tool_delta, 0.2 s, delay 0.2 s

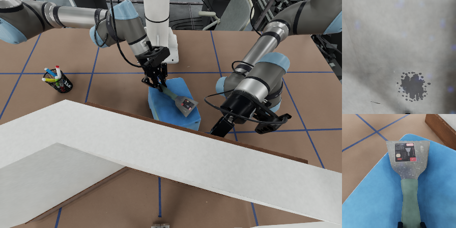R -12 537 377, 41 85 -34, -63 -1 -78, 26. L 103 363 70, -65 22 -73, -15 -98 -16, 1. Camera 703, 5 91 42, 100 -5 0

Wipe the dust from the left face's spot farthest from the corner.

R498501502500500500524 L527500489500500500501
